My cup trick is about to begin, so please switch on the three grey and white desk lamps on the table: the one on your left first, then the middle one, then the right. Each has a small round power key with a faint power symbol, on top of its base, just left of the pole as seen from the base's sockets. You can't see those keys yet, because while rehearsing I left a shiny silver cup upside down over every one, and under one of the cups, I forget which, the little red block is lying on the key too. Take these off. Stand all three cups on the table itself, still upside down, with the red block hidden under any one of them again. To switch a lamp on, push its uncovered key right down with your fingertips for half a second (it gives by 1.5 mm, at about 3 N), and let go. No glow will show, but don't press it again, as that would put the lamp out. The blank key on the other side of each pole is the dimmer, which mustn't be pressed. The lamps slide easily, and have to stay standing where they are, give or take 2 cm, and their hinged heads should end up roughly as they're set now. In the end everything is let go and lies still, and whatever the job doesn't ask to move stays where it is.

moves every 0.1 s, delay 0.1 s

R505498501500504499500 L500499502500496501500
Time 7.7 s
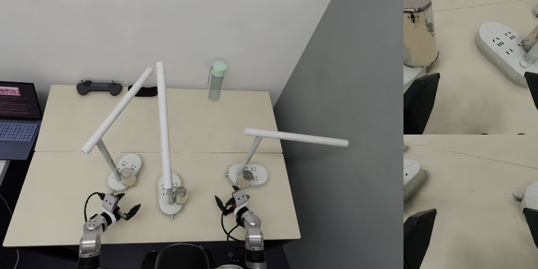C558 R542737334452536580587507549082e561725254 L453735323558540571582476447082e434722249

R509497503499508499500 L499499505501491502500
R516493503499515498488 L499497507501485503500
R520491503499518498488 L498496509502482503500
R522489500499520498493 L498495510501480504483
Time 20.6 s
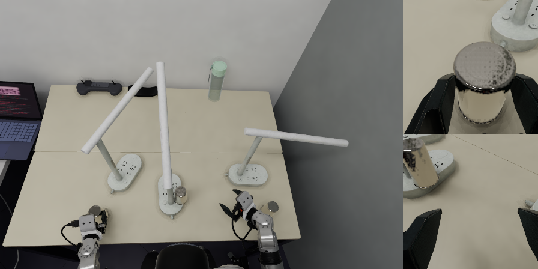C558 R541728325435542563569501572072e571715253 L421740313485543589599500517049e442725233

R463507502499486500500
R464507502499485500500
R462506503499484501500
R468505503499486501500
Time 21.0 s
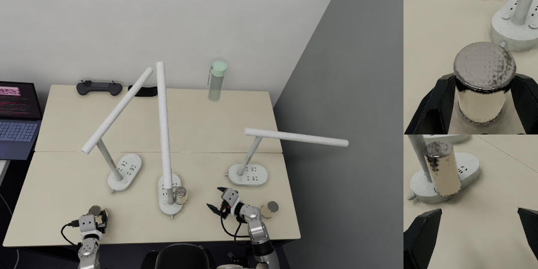C558 R527729326424542549555500584072e570716261 L421740313485543589599500517049e442725233

R472504502499488500500
R476501502499488500500
R477499502499489501500
R481500502499491501500
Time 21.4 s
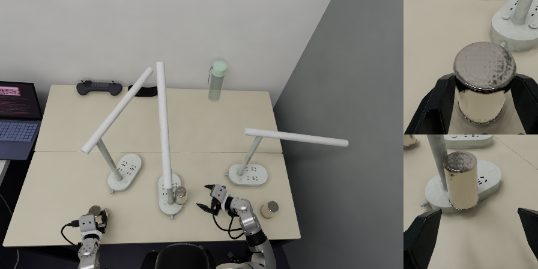C558 R516730327417543535539501592072e568716269 L421740313485543589599500517049e442725233

R488500501500494501500
R491500502500495500500
R491498502500496500500
R489497503501495501500
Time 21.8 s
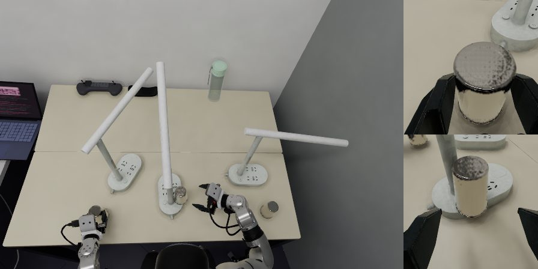C558 R513730327415543529533501595072e566716272 L421740313485543589599500517049e442725233

R490498502500495501500
R490498502501496501500
R490497502501496501500
R492497502501496501500
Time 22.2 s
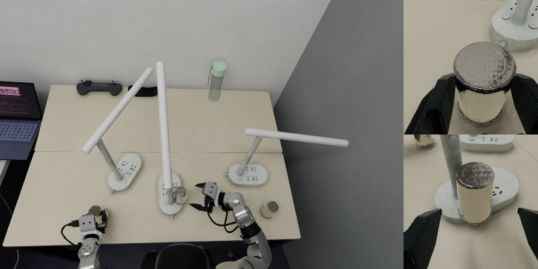C558 R510730327413543525528502596072e565716274 L421740313485543589599500517049e442725233

R495497502
R497497502
R497497502
R498497502
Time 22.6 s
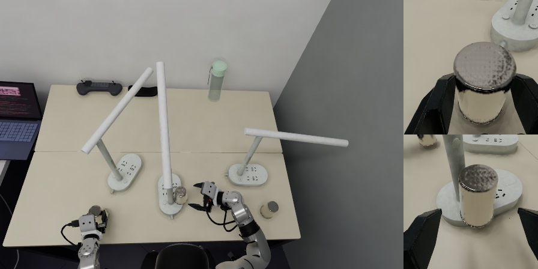C558 R509730327413543523526502597072e565716275 L421740313485543589599500517049e442725233

R498497502
R499497502
R499498501
hold
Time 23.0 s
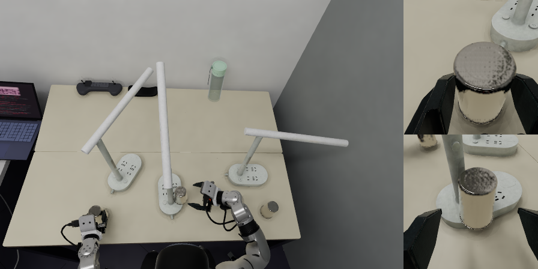C558 R508730327412542522525501597072e564716276 L421740313485543589599500517049e442725233

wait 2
R491504503
R483508505
R477513506
R477515506
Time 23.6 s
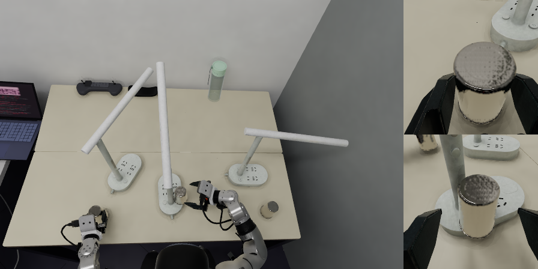C558 R503731328412541522525501597072e561717278 L421740313485543589599500517049e442725233

R482513505
R488511503
R491509502
R491508502
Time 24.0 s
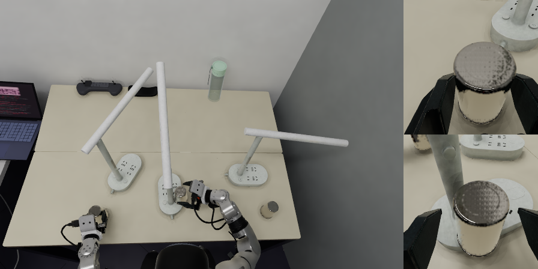C558 R498734329412542522525501597072e558719280 L421740313485543589599500517049e442725233

R494505501
R496504501
R498502500500500499465
R498501500500500499465
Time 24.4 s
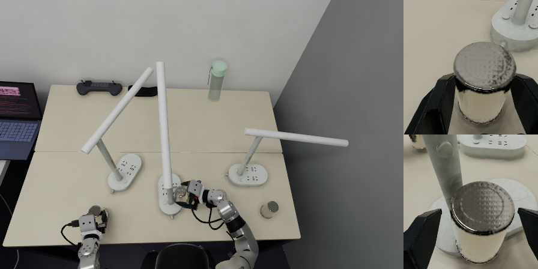C558 R496736330412542522525501597065e556720280 L421740313485543589599500517049e442725233

R499501499500500499478
R499501499500500500489
R499501499500500500489
R499501499500500500489
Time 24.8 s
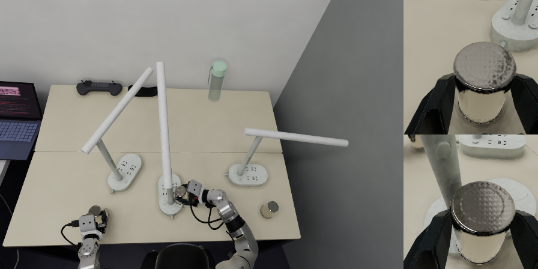C558 R496736330412542523526501597049e556719281 L421740313485543589599500517049e442725233

R500490499
R501479500
R503469501
R503464502
R502476501
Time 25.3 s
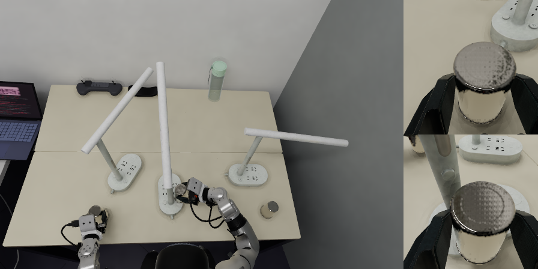C558 R497728331413544523526500597049e557717282 L421740313485543589599500517049e442725233

R501488500
R501496500
R501496501
R501496501
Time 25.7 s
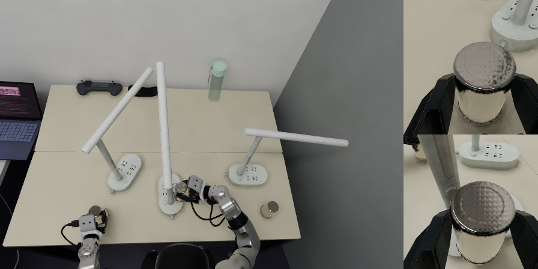C558 R497726330413544523526501597049e557716284 L421740313485543589599500517049e442725233

R501496501
R501497501
R501498500
hold
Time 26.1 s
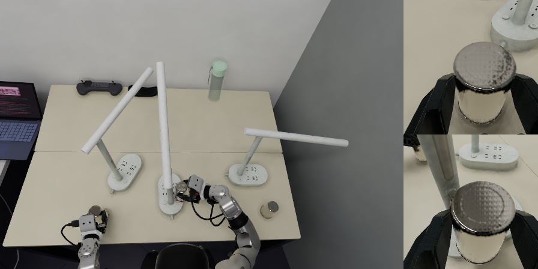C558 R497725331413543523526501596049e558716284 L421740313485543589599500517049e442725233

hold
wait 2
R512504504500502500490
R524508509500504500490
R534513513500507500490
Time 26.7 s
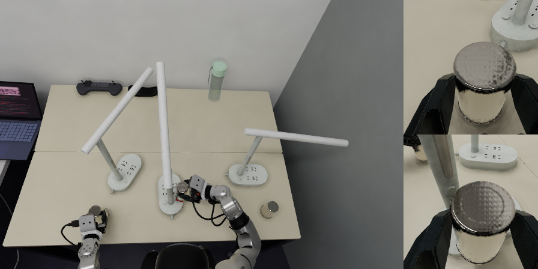C558 R499726331413543524527501596049e559716283 L421740313485543589599500517049e442725233

R537514515500508500490
R535513514500507500490
R535513514500507500490
R537515514500508499490
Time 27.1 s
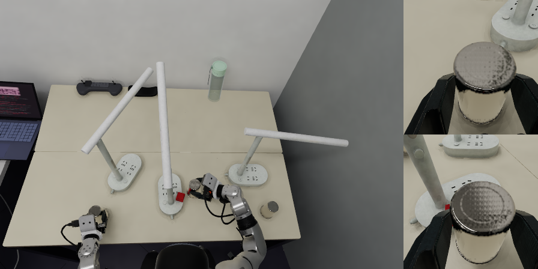C558 R511730336415542530534502594049e562715279 L421740313485543589599500517049e442725233

R536515513501508499490
R537513513501508499490
R536512513500507499490
R535511512500507499490
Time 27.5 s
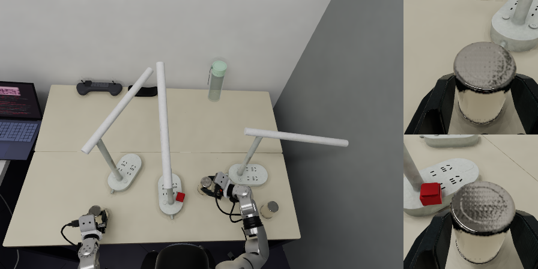C558 R523734340418542538542501591049e564715278 L421740313485543589599500517049e442725233

R524508508500505499490
R520508506500504499490
R517509505500503499490
R517510505500503499490
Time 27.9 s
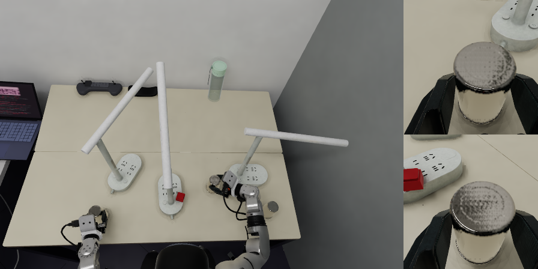C558 R532738344420543543548501588049e564714278 L421740313485543589599500517049e442725233

R512508504
R507509502
R503510501
R501511500
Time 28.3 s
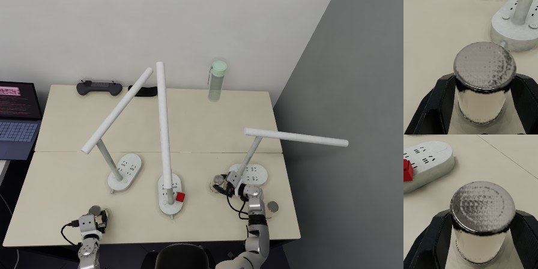C558 R535740345421542544549501587049e564714279 L421740313485543589599500517049e442725233

R500510500
R501511500
R500510499
R500507499
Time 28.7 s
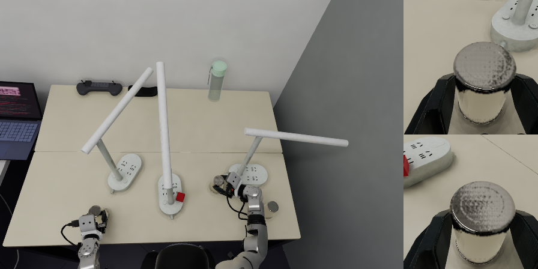C558 R535742345421542545550501587049e563715279 L421740313485543589599500517049e442725233

R500504499
R500504499
R499504499
R499503499
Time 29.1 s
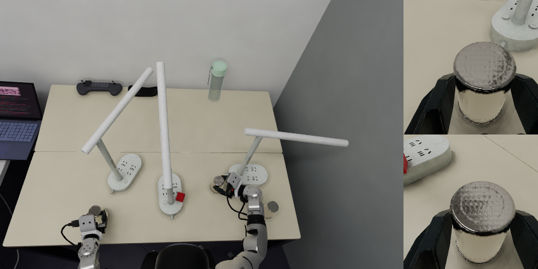C558 R535743345421542545550501587049e562715280 L421740313485543589599500517049e442725233

R499502499
hold
hold
R500501499500500500524
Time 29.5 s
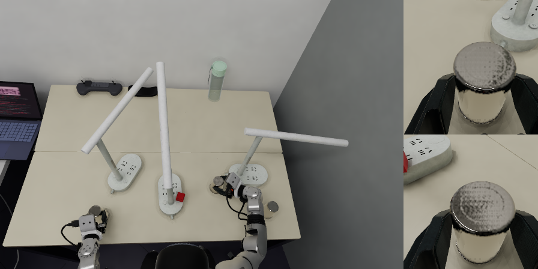C558 R535744345421543544549501587049e562715280 L421740313485543589599500517049e442725233

R500501499500500500524
R500501500500501500516
hold
hold
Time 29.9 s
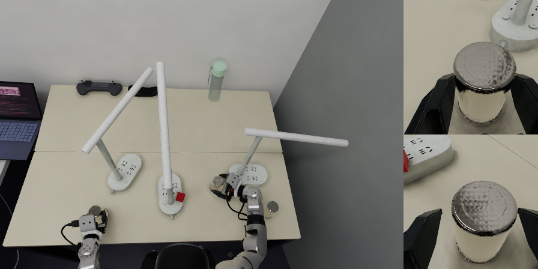C558 R535744345421543544549501587071e562715280 L421740313485543589599500517049e442725233

hold
hold
R501486500
R501472499500499500500
R485460501499496499500
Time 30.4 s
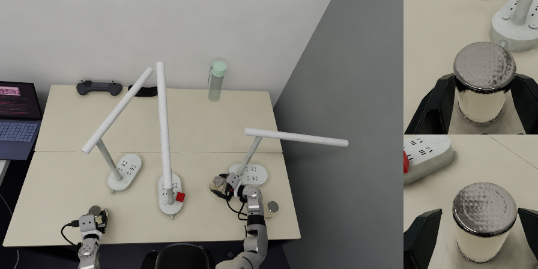C558 R535742344422544544549501587071e563715280 L421740313485543589599500517049e442725233

R469456504498493498500
R462473493498492497479
R467494480497493497479
R469505473497494497488
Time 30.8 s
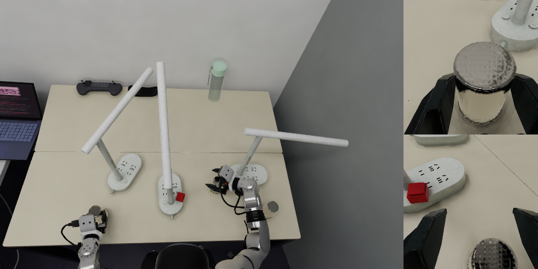C558 R524731342420547536542501591052e564712281 L421740313485543589599500517049e442725233

R479502483499496498500
R479506483499496498500
R478511481499496498500
R476512479499495498500
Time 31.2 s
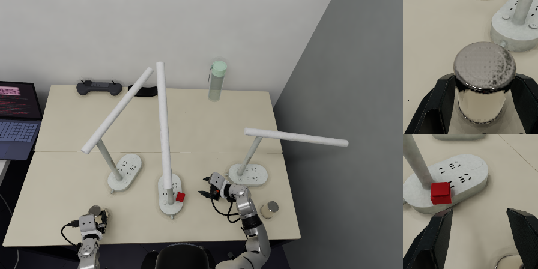C558 R517733336419550532537501593051e564714278 L421740313485543589599500517049e442725233

R479510483500496498500
R484510488500497498500
R487510491
R490509493500498499500
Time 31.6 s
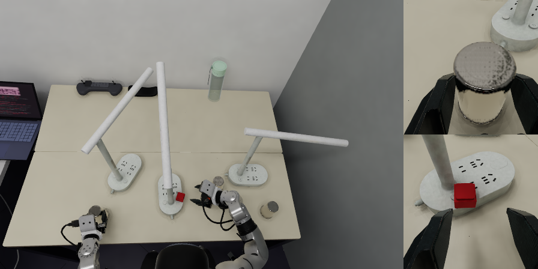C558 R510736330419551527533501595051e563717276 L421740313485543589599500517049e442725233

R492508495
R493506496500499499500
R493505496
R494505496499499499500
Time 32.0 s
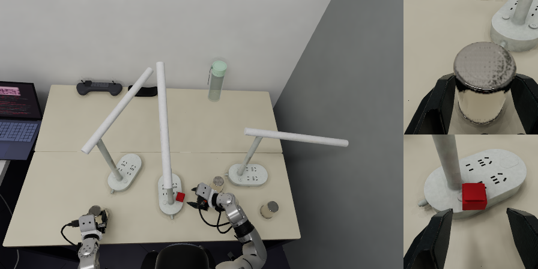C558 R507739327419552526531501595051e562718276 L421740313485543589599500517049e442725233

R495506496
R495505497
R497503499
R499502499
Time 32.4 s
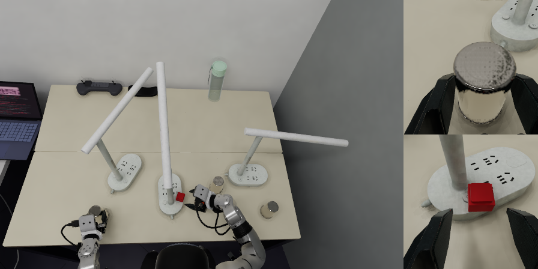C558 R505740326419553525530502595051e561719276 L421740313485543589599500517049e442725233

hold
hold
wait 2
R490506505
R480511510500502499500
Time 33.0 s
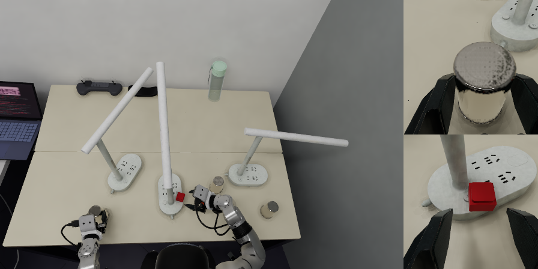C558 R505741326419553525530502595051e561719276 L421740313485543589599500517049e442725233

R480514511
R486514508
R491512506
R492510505
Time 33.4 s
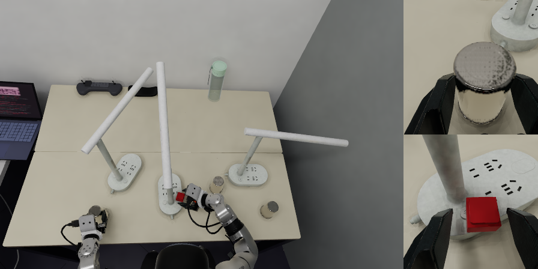C558 R498745329419553526532502595051e556721279 L421740313485543589599500517049e442725233

R495507503
R497504502
R499501502501500500469
R499500501501500500469
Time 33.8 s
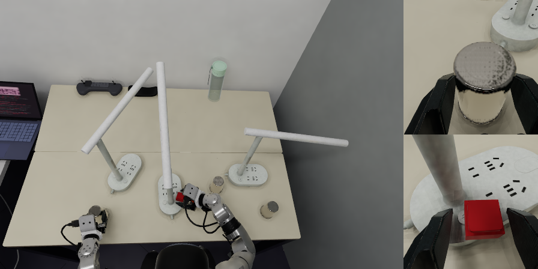C558 R496747330420554526532502595044e554722279 L421740313485543589599500517049e442725233

R499500501501500500482
R499500500500500500488
R500501500500500500488
R500501500500500500488
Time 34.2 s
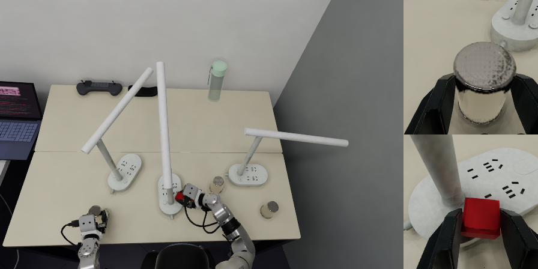C558 R496747330420553527532501595033e554722279 L421740313485543589599500517049e442725233

R501492499
R503484499
R504476499
R504471499
R502480498
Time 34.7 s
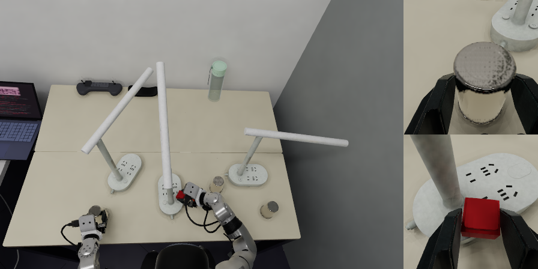C558 R498741330421554527533500594033e555720280 L421740313485543589599500517049e442725233

R501489499
R500495500
R500496500
R500496501
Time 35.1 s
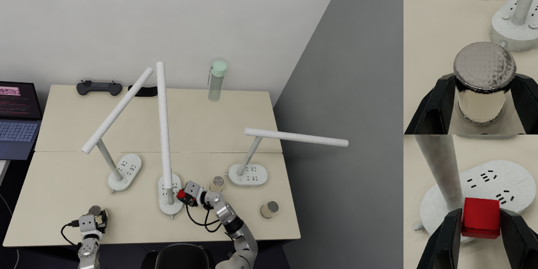C558 R498739330421554527533501594033e556720281 L421740313485543589599500517049e442725233

R500496501
R500497500
hold
hold
